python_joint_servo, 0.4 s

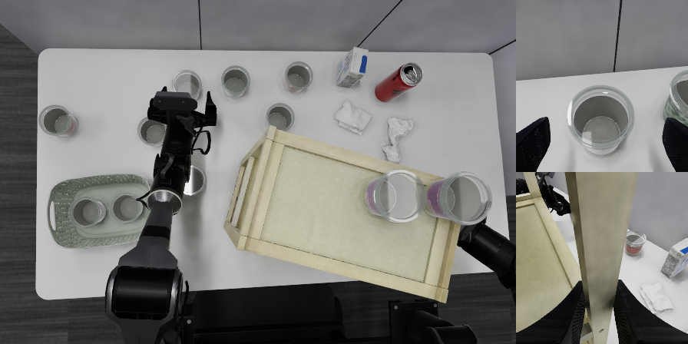R joints -1 69 -43 75 42 -96, 321 -168 274, 63 65 -42, 72 -69 0, 21. L joints -5 121 -71 0 -13 3, 553 250 93, 83 -8 -56, -10 -100 0, 90. Camera 307 189 935, 8 -11 -99, -2 -99 11
right.servo_j([-0.016, 1.204, -0.759, 1.310, 0.738, -1.680])
right.gripper.move(0.021)
left.servo_j([-0.094, 2.105, -1.246, 0.005, -0.225, 0.060])
left.gripper.move(0.090)

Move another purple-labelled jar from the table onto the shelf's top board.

right.gripper.move(0.016)
left.servo_j([-0.092, 2.106, -1.251, -0.008, -0.245, 0.066])
